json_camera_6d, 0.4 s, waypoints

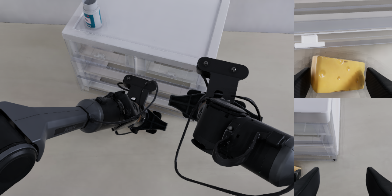R 133 15 587, 19 -10 98, 96 25 -16, 55. L -16 51 775, 17 12 98, 93 32 -20, 66. Camera 706, 0 -53 -85
{"right": {"position": [0.133, 0.015, 0.587], "rotation": [0.226, -0.963, -0.144, 0.956, 0.248, -0.156], "gripper": 0.055}, "left": {"position": [-0.016, 0.051, 0.775], "rotation": [0.341, -0.939, 0.053, 0.925, 0.325, -0.197], "gripper": 0.066}}

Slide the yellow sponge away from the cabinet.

{"right": {"position": [0.133, 0.015, 0.587], "rotation": [0.226, -0.963, -0.144, 0.956, 0.248, -0.156], "gripper": 0.056}, "left": {"position": [-0.025, 0.059, 0.772], "rotation": [0.320, -0.946, 0.050, 0.932, 0.304, -0.197], "gripper": 0.054}}
